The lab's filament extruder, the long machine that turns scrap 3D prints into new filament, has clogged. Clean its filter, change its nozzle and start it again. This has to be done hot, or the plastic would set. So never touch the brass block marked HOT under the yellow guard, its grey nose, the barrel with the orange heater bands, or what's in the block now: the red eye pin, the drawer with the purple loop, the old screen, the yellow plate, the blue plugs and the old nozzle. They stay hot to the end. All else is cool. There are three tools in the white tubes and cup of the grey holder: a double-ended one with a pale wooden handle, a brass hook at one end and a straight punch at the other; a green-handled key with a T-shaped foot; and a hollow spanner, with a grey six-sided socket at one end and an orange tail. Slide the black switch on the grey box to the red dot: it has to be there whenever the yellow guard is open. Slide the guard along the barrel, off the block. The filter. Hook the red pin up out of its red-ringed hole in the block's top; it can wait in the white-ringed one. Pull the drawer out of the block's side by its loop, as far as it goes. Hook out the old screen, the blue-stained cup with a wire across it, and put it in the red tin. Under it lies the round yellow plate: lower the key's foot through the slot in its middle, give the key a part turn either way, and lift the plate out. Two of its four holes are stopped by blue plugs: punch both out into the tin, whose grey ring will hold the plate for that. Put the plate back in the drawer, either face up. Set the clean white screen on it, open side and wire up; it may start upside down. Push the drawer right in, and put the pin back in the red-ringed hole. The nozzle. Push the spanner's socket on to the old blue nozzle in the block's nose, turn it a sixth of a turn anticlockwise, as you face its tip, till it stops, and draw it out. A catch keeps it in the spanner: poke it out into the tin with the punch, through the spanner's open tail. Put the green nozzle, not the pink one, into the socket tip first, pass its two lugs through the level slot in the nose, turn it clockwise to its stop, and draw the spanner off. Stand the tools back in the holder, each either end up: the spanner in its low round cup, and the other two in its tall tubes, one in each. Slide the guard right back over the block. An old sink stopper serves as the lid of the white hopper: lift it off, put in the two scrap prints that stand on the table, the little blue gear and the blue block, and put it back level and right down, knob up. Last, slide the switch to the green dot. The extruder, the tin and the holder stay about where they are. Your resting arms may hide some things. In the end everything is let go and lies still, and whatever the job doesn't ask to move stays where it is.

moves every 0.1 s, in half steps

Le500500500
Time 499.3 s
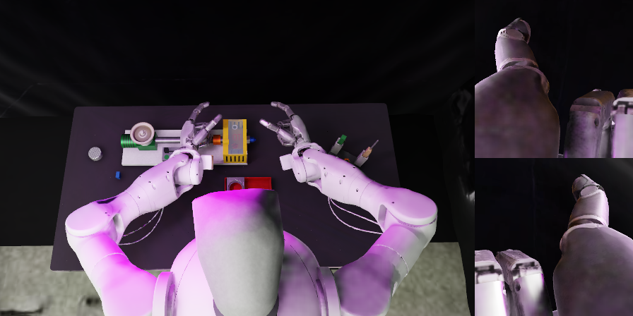C569 R524767388408503540464451421094e607726296 L484769390580484558463562569096e410737289

L502496496502504502500e498500498
L505492492504506504500e495502494
L507490489507508507500e493502491
L509490485509512509500e491502489
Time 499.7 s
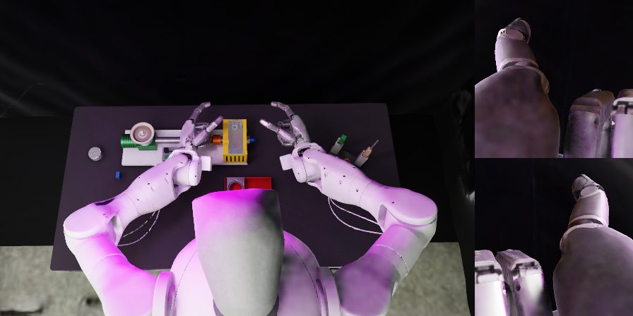C569 R524767388408503540464451421094e607726296 L485767388584485553464558573096e409737288

L509490483509514513500e489502487
L508490479509516515500e485502485
L508490477511518519500e485502483
L506492474512518523500e484502481
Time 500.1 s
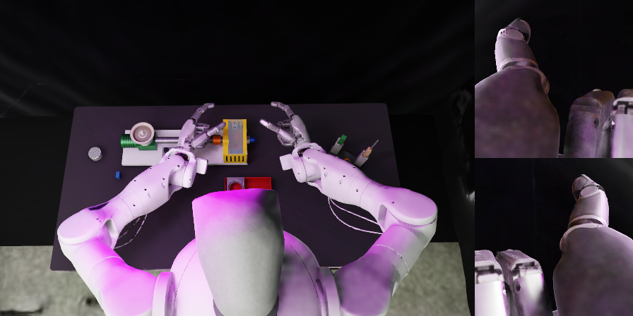C569 R524767388408503540464451421094e607726296 L487765384591493541467547582096e406737285

L504496472514518525500e484500481
L500502470514518527500e484500479
L496506472514516531500e482500476
L490510473513514535500e482498476
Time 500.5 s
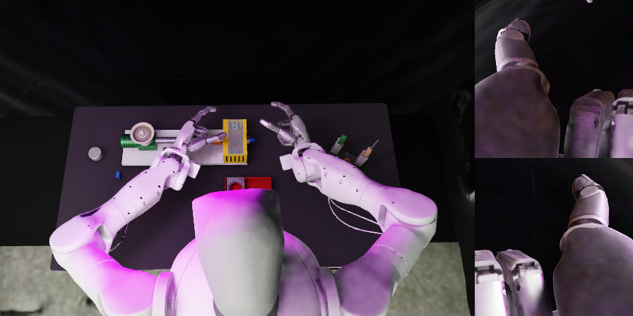C569 R524767388408503540464451421094e607726296 L487766377595511529470531590096e402737280

L486514475515514539500e482498476
L480518478515512541500e482496476
L471522482515510543500e482496476
L465522485514506545500e482494476
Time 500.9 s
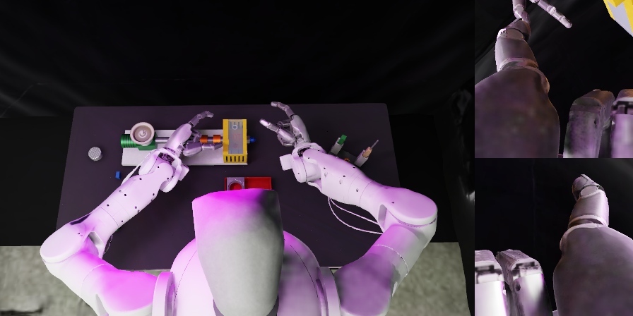C569 R524767388408503540464451421094e607726296 L482770373589538523471510595096e399736275

L461522489512504545500e484494477
L454522494513502543500e484494479
L450520498513500543500e486494479
L450516502513498541500e487494481
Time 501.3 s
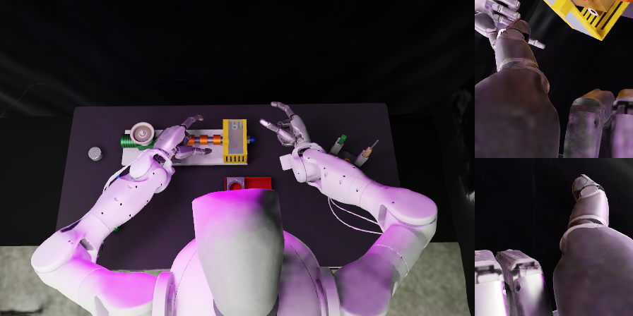C569 R524767388408503540464451421094e607726296 L472775372573563527472491596096e395735270

L450512504513498537500e487492483
L450506504513498535500e489492485
L453504506511496533500e491494485
L459502507510496527500e493494489
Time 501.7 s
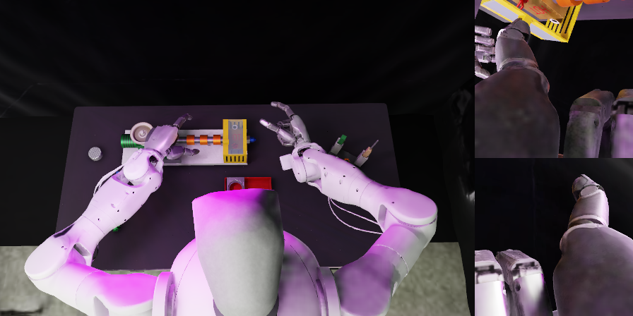C569 R524767388408503540464451421094e607726296 L462777373554576535474476593096e393734267

L467498505506496521500e493496491
L476498504505496514500e495496494
L486500503503498508500e498498496
L494500502e498500498
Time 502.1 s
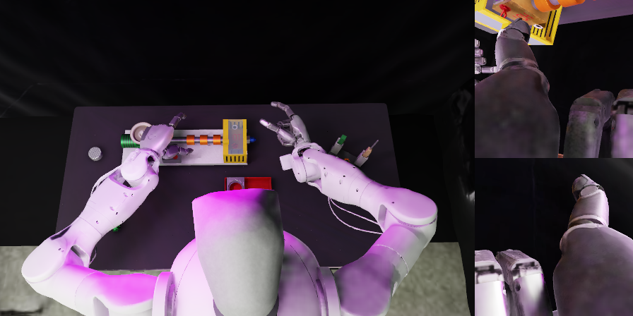C569 R524767388408503540464451421094e607726296 L458776374546580538475470592096e392733266

hold
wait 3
L493508493502500506500e498498496
L475528482500502524500e493494487
L452548470500504544500e487490481
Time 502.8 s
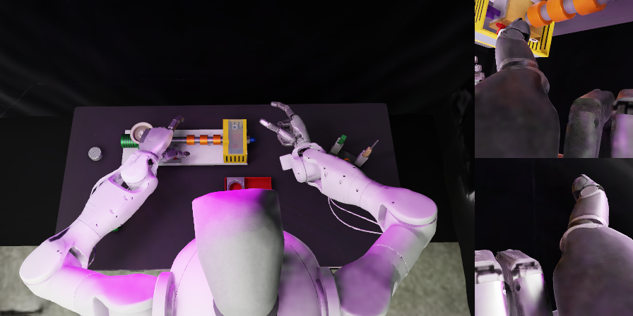C569 R524767388408503540464451421094e607726296 L454780371535585539480467592096e391732264

L435554463503504556500e484486475
L429546464505502557500e484484475
L438532471504502548500e488484479
L459518481501502532500e493490487
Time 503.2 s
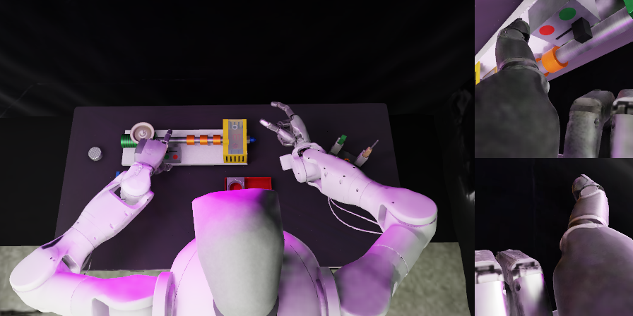C569 R524767388408503540464451421094e607726296 L440789365503591541496459591096e389729260

L485508491501500512500e496496494
hold
hold
hold
hold
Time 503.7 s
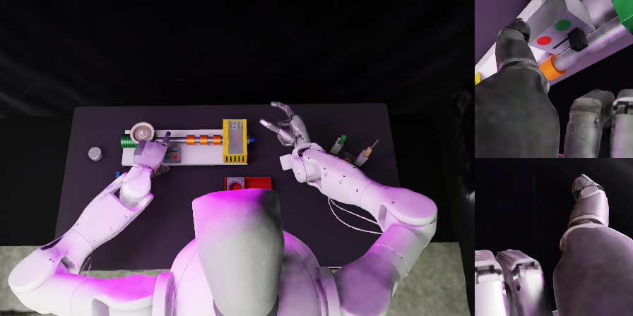C569 R524767388408503540464451421094e607726296 L439789364500591541497459591096e388729259

L502500504500500500469
L502502506500500500469
L503504508502502500460
L505506510502500500466
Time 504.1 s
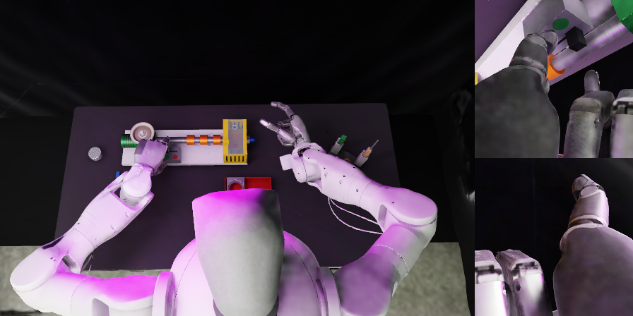C569 R524767388408503540464451421094e607726296 L439790366500591542497458591038e389730260

L507508511500500500481
L505510512
L503516512
L503520512
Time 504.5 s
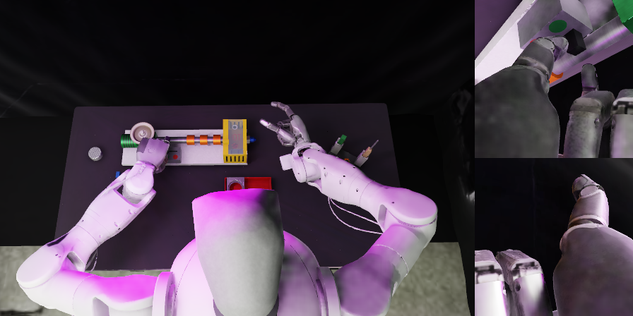C569 R524767388408503540464451421094e607726296 L440793368499591542498458591028e391732262

L503518508
L502514506
L502510504
L502506504
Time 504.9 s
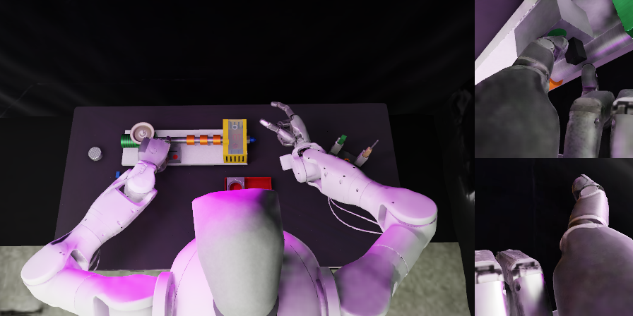C569 R524767388408503540464451421094e607726296 L440795369500591542497458591028e392734263

L500502502502500500481
L500500500502500500481e498492506
L500500500500500500495e498492506
hold
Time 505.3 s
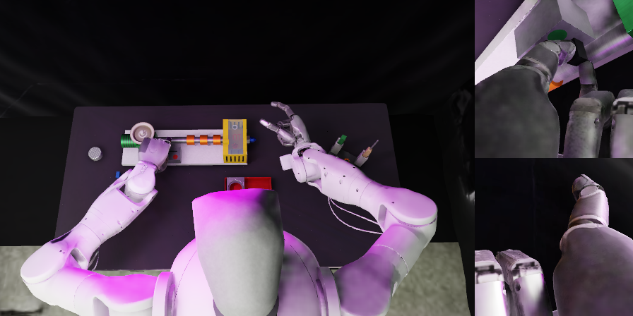C569 R524767388408503540464451421094e607726296 L440796369500591542498458591014e392733264

hold
hold
L510500501
L518500501
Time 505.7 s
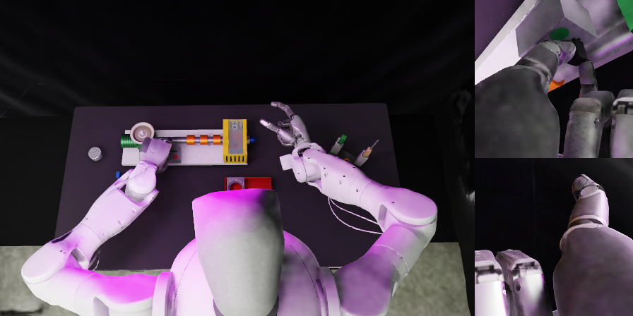C569 R524767388408503540464451421094e607726296 L442796369500591542498458591014e392734264

L524498500
L524498500
L518500501
L518500501
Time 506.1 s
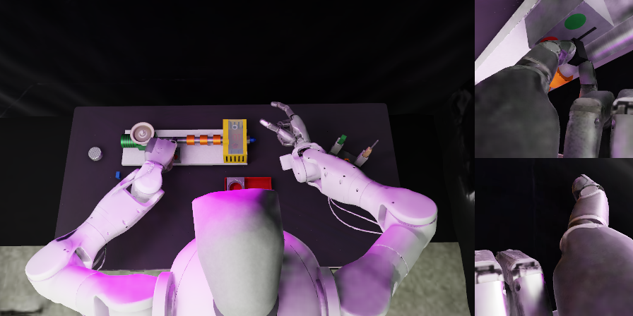C569 R524767388408503540464451421094e607726296 L446796369500591542498458591014e393735265

L518500501
L514500501
L508500501
L502500500500500500515
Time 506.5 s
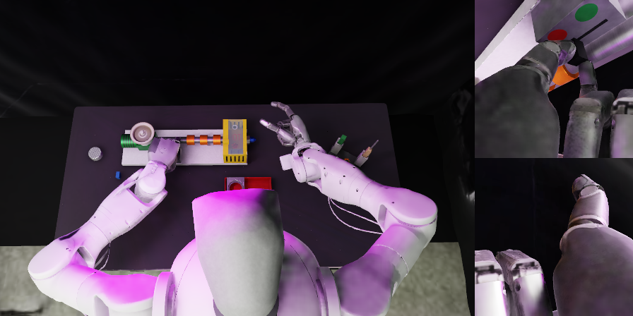C569 R524767388408503540464451421094e607726296 L448796369499591542498458591015e394736266

L502500500500500500515
L502500500500500500508
hold
hold
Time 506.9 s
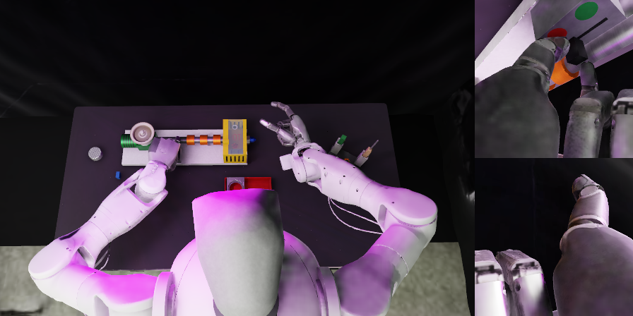C569 R524767388408503540464451421094e607726296 L448795370499590543498457590024e394736266

hold
L500492500
L500484500
L498476500
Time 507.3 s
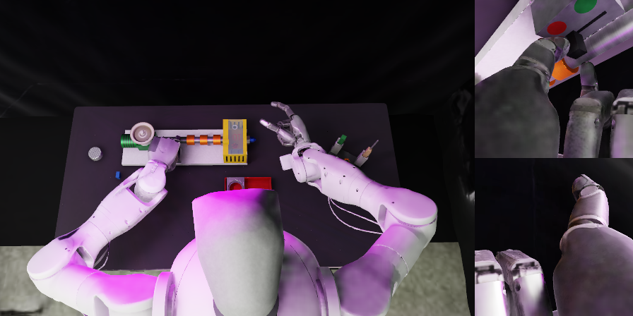C569 R524767388408503540464451421094e607726296 L448793369500591542498458591024e394735266

L500474500e490482503
L500472502e492482503
L498480502
L498486500
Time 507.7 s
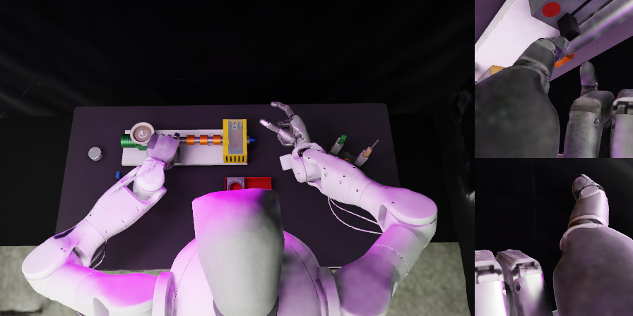C569 R524767388408503540464451421094e607726296 L448788370499591542498458591024e392733266

L500484498
L500488500
hold
hold
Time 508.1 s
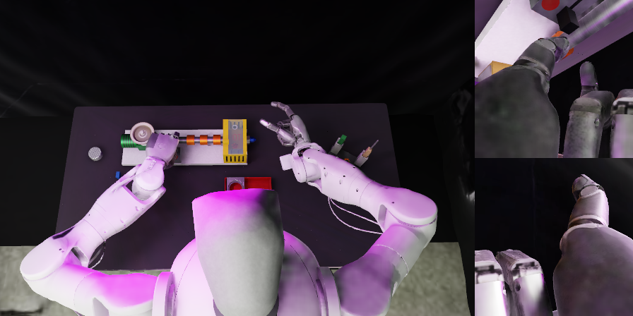C569 R524767388408503540464451421094e607726296 L448787370500591542498458591024e392732267

hold
L516494501498502496500e501500508
L560474507495504484500e510496529
L610452507490510473500e518490552
L638434501484516471500e523480568
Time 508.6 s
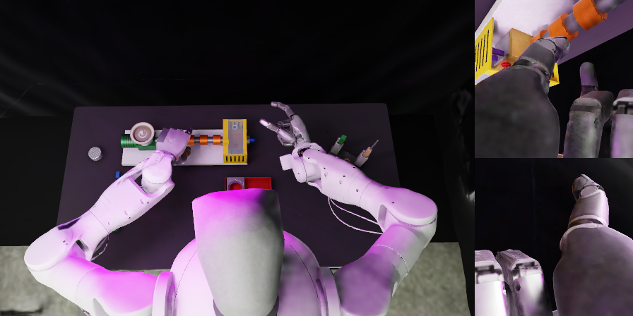C569 R524767388408503540464451421094e607726296 L464780370515592536497464593024e394730273

L637430491484518475500e524470570
L614440485485516483500e521468560
L571462486491512491500e515478537
L527484494496506498500e507490515
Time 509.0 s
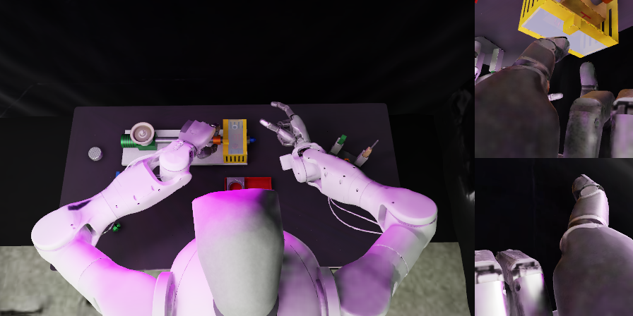C569 R524767388408503540464451421094e607726296 L484770368528593526502473596024e398725284

L504498498
hold
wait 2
L508502499e502500502
L527504494496504496500e509496513
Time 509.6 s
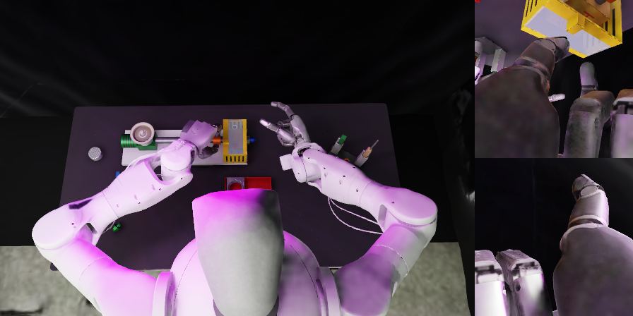C569 R524767388408503540464451421094e607726296 L486770367528593524503474596024e399724285

L549504488491508493500e516488527
L568506479487512493500e525478540
L578508474485514493500e532470549
L581512470484514497500e540460555
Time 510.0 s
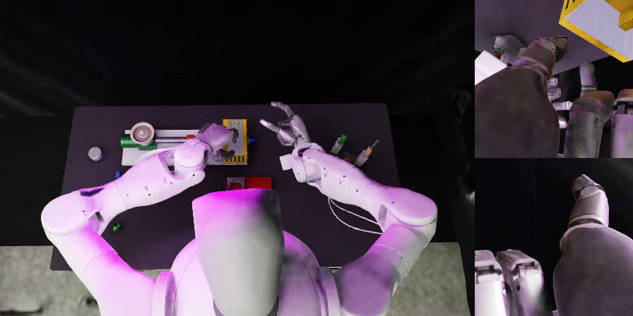C569 R524767388408503540464451421094e607726296 L500772362535593511510484598024e405719294

L575516470482514503500e547446560
L560520473481510507500e553434558
L542522481485506511500e556424553
L516522495489502517500e559416545
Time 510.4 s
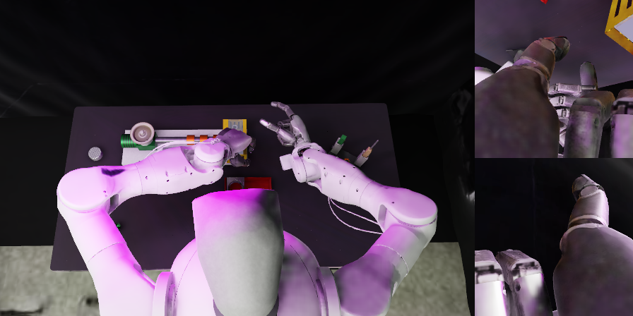C569 R524767388408503540464451421094e607726296 L511777357529596497517498599024e416705305

L491518509492496523500e561410535
L470512526496492526500e560410523
L453502540500486524500e557412513
L444490548504484522500e552418504
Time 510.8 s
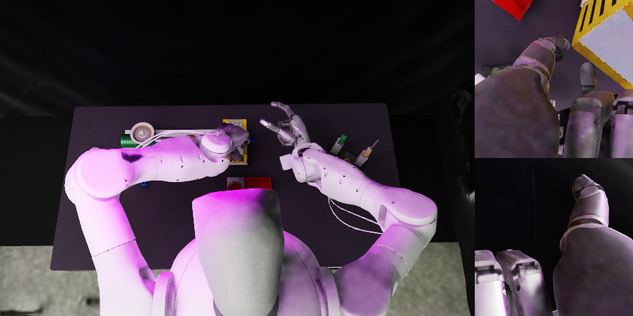C569 R524767388408503540464451421094e607726296 L503779363512599495508504600024e428687309

L440480551508484521500e546428498
L444476550509484517500e539440493
L455476540509488513500e529456492
L474484524505492508500e516476495
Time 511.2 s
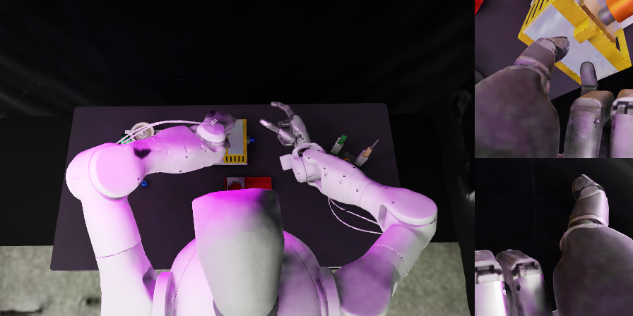C569 R524767388408503540464451421094e607726296 L492775372501600501498499600024e435675308

L491494509e506492498
hold
hold
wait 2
L500508498
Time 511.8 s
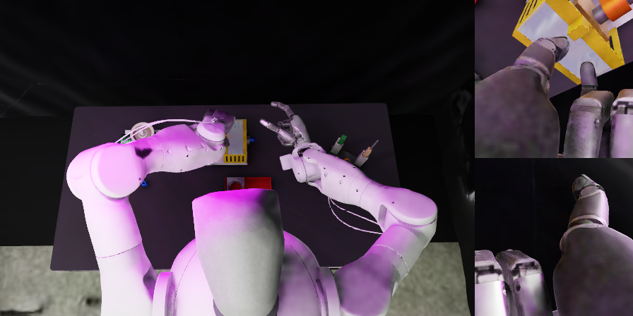C569 R524767388408503540464451421094e607726296 L492774373500600502496498600024e436675308

L498516498500502498500
L498522498
L498526500e522500506
L500528500e530500506
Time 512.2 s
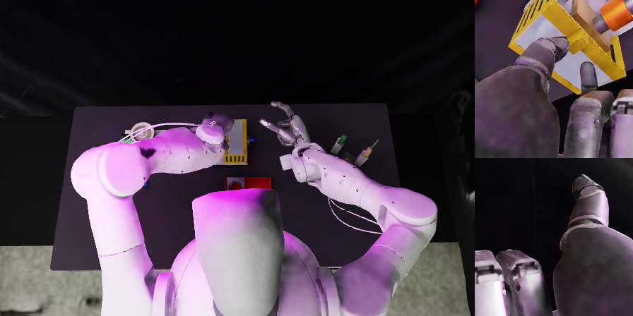C569 R524767388408503540464451421094e607726296 L491779372501600502497498600024e437676309

L502526500
L502524498
L502518500
L500512500
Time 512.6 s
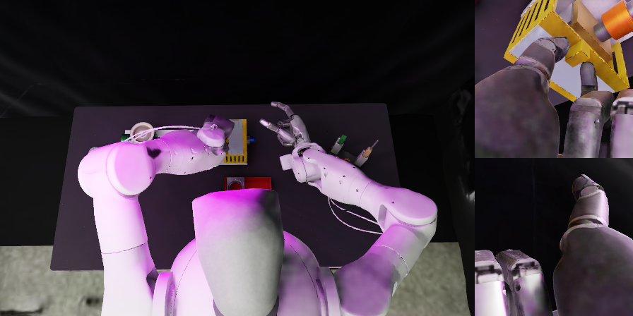C569 R524767388408503540464451421094e607726296 L492784372501600502497498600024e440678311

L500508500
L500502500502502500483e512494501
L500500500502502500483e512492499
L502500500500500500493
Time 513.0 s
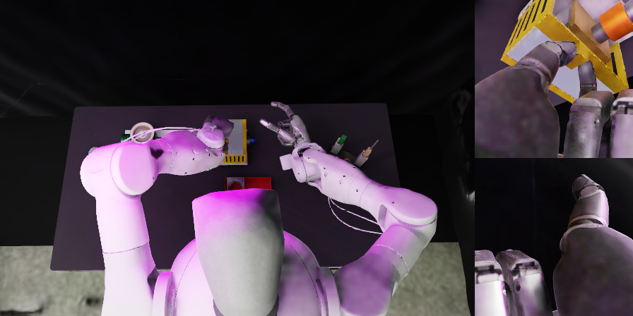C569 R524767388408503540464451421094e607726296 L491784373501600503498497600011e441678311

hold
hold
hold
L492500499
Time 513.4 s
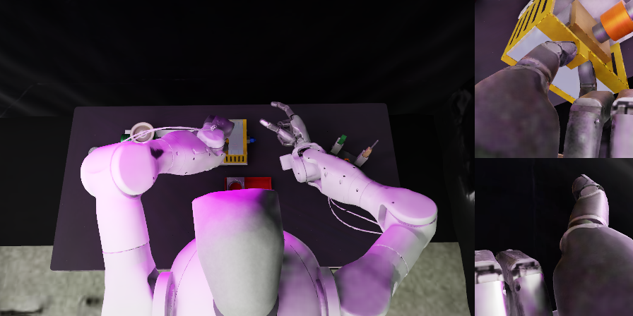C569 R524767388408503540464451421094e607726296 L491784373501600503497497600011e441678311

L482500499
L476500498
L474500500
L474500500
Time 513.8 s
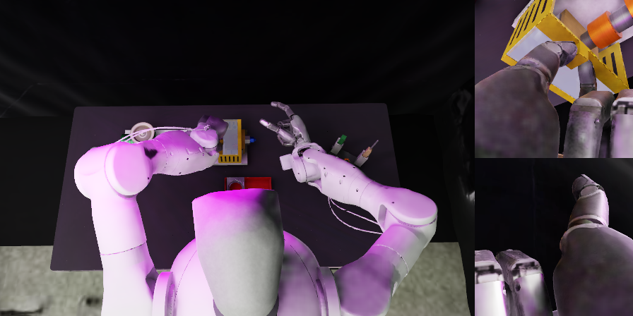C569 R524767388408503540464451421094e607726296 L486784372501600502498498600011e438677310

L472500498
L472500498
L474500500e498488496
L474500500e500486496
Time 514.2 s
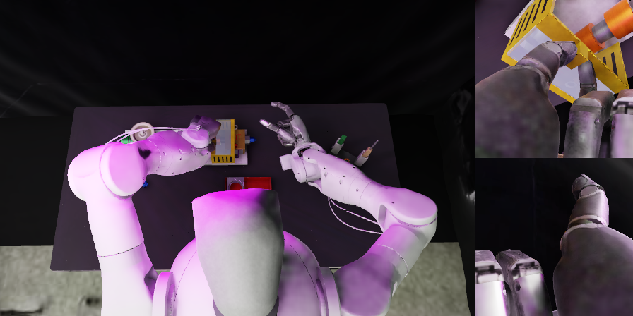C569 R524767388408503540464451421094e607726296 L480784372501600502498498600011e436676309

L472500498
L472500500
L474500500
L472500498
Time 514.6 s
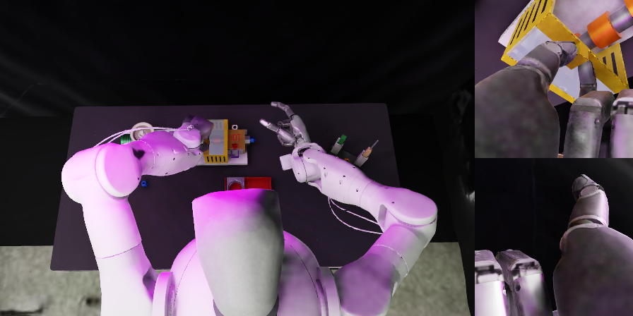C569 R524767388408503540464451421094e607726296 L474784372501600502498498600011e434675308

L472500498
L474500500
L474500500
L472500498
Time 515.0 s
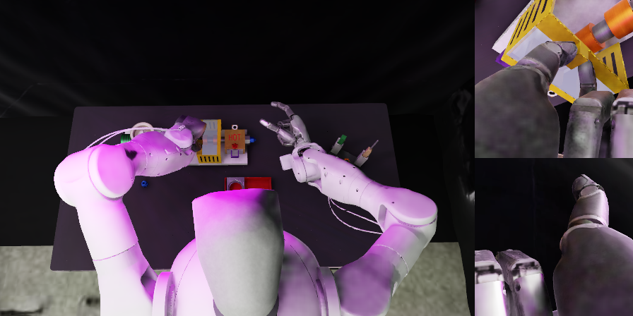C569 R524767388408503540464451421094e607726296 L469784372501600502498498600011e431674307

L472500498
L472500500
L474500498
L484500499
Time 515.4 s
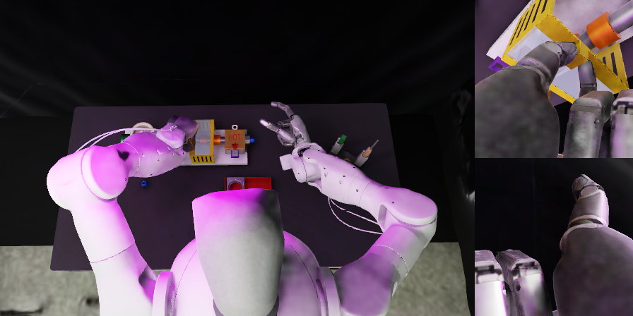C569 R524767388408503540464451421094e607726296 L463784372501600503497497600011e428674305

L488500499
L484500499
L488500499
L494500500
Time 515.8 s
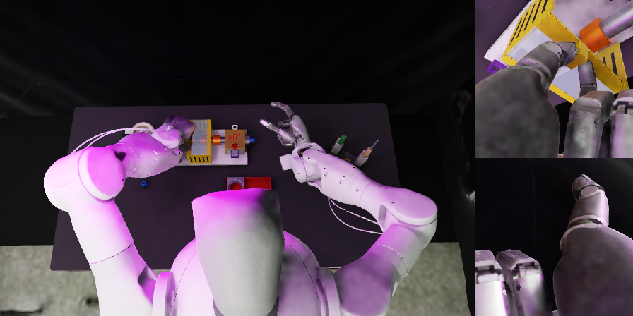C569 R524767388408503540464451421094e607726296 L461784372501600503497497600011e427674305

L496500500500500500516
L498500500500500500516
L500500500500500500508
hold
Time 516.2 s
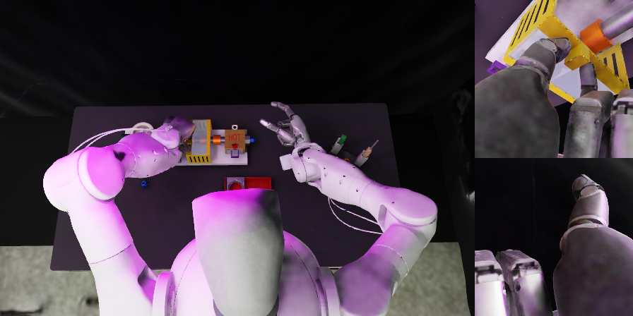C569 R524767388408503540464451421094e607726296 L461784372501600502498498600021e426673305

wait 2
L498492500
L500484500
L500476500
L500472500
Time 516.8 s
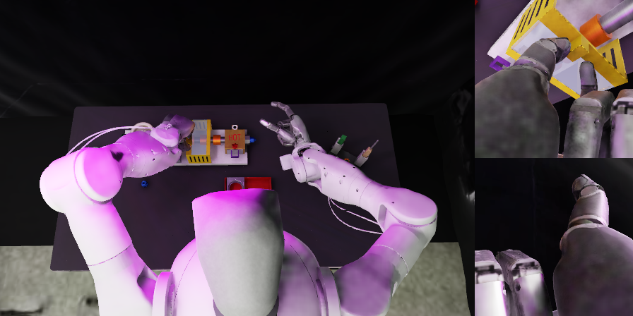C569 R524767388408503540464451421094e607726296 L461781372501600502498498600021e426671303

L500470502
L500480502
L500484500
L500484498
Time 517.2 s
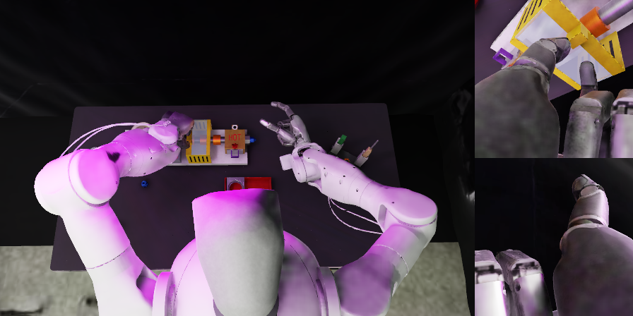C569 R524767388408503540464451421094e607726296 L461776372501600502498498600021e425668302

L500490500
hold
hold
hold
L500498506500502498500e490506499
